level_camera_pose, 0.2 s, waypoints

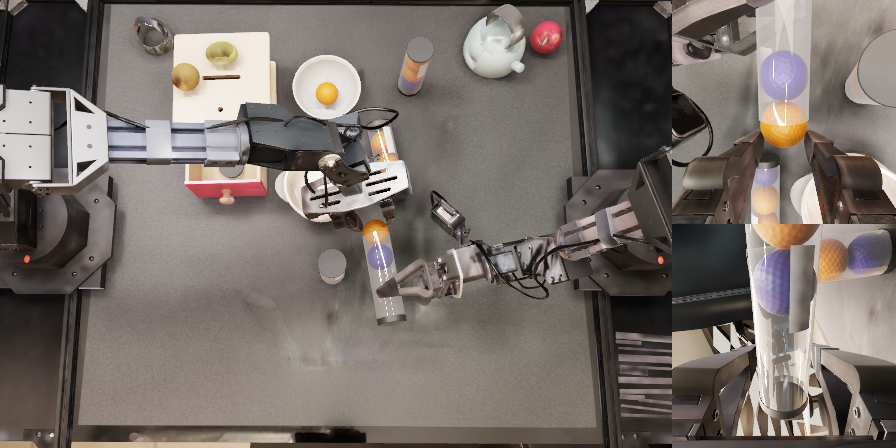R 72 827 48, -97 9 -22, 12 99 -11, 41. L 58 840 157, 32 93 -21, -94 28 -19, 35. Camera 943, 0 98 18, 100 0 0
R518707262403509478512599489041 L515710289532593479406528481035

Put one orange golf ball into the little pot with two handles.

R518710260403510477510600502000 L514711290530593479405527482000
